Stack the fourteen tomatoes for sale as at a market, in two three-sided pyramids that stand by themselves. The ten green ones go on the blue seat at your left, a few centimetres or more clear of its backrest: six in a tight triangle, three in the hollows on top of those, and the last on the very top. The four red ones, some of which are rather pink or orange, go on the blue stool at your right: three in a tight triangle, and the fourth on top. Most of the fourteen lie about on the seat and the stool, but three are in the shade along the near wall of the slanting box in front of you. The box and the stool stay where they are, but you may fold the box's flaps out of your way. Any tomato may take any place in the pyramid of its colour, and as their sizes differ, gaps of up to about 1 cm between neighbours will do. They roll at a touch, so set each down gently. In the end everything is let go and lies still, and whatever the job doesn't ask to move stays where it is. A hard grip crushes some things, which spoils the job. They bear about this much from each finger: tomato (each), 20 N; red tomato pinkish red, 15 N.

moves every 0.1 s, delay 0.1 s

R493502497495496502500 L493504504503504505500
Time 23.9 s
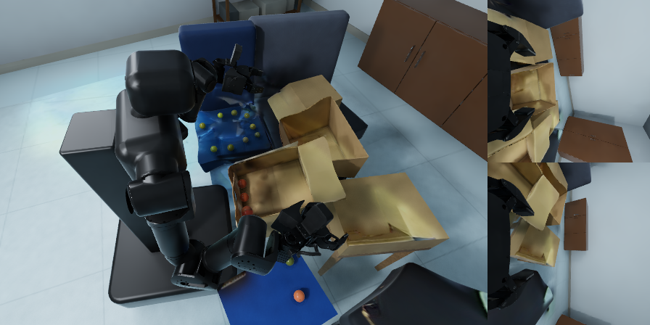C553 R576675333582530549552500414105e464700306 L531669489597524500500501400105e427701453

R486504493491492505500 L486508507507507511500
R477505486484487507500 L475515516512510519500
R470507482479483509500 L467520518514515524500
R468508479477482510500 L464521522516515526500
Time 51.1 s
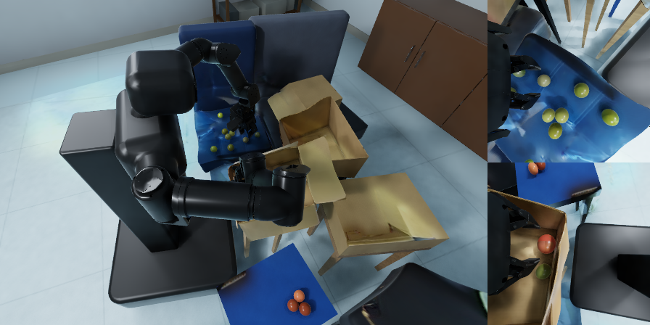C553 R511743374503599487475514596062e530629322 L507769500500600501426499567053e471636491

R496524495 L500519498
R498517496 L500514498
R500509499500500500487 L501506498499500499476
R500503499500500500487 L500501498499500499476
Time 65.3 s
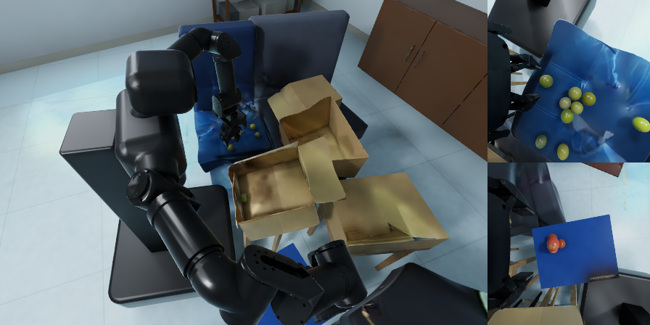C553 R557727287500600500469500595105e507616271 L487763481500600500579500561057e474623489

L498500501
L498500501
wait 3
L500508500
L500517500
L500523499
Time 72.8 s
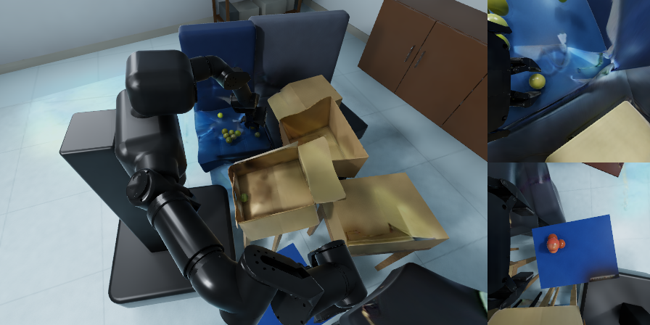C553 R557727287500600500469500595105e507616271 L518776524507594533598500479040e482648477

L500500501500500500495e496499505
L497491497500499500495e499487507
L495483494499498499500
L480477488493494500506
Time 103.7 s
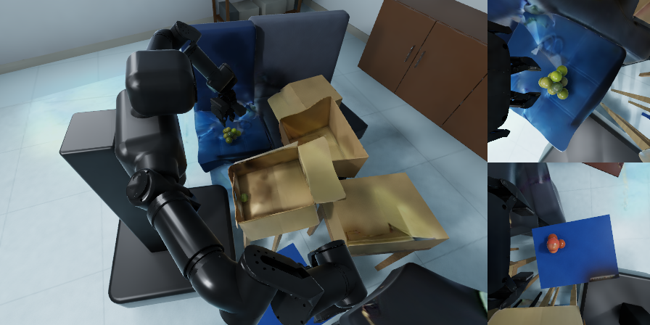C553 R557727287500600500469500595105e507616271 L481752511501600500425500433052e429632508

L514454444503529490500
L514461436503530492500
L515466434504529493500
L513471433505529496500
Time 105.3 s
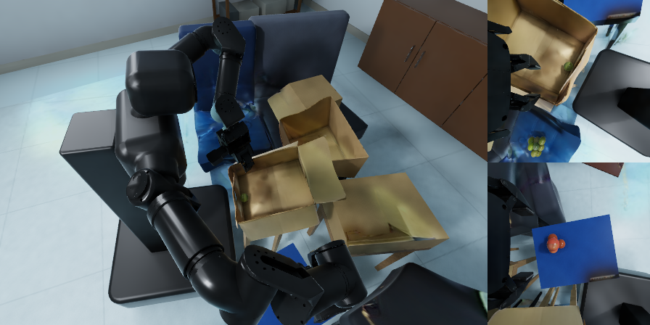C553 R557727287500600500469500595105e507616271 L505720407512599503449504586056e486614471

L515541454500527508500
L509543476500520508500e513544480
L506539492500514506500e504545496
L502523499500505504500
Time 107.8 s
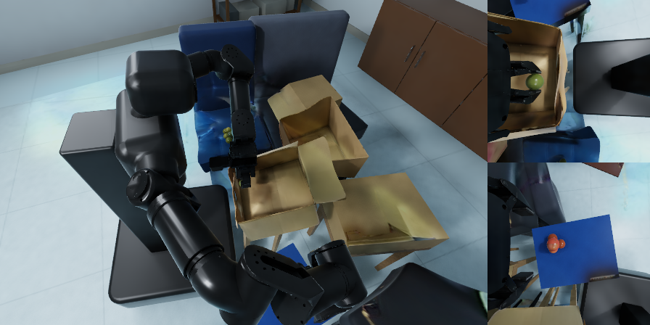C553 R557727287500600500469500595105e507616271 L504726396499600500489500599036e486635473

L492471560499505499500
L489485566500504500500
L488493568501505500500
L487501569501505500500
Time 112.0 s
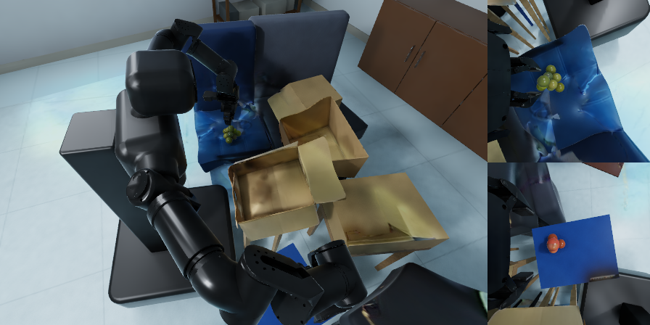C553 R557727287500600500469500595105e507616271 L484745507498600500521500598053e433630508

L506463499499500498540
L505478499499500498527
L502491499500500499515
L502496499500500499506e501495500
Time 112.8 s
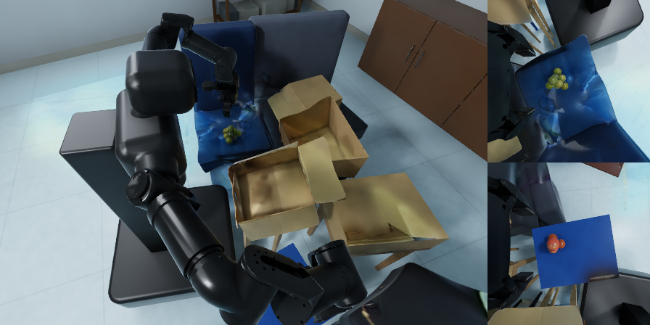C553 R557727287500600500469500595105e507616271 L486732507500600500521500598104e427626508

hold
hold
hold
hold
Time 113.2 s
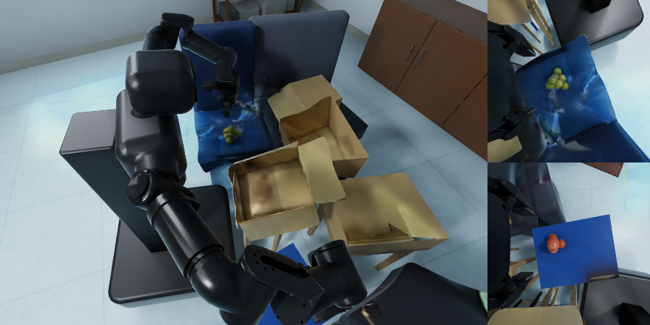C553 R557727287500600500469500595105e507616271 L486732507500600500521500598104e427626508

hold
hold
hold
hold
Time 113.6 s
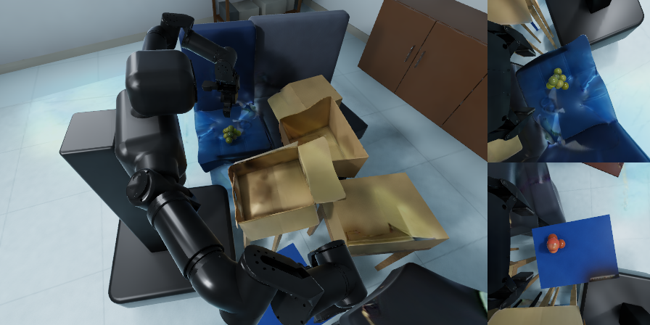C553 R557727287500600500469500595105e507616271 L486732507501600500521500598104e428626508

hold
hold
hold
hold
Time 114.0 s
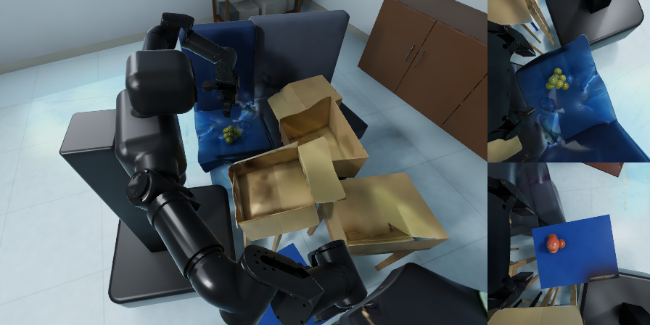C553 R557727287500600500469500595105e507616271 L486732507501600500521500598104e428626508

done
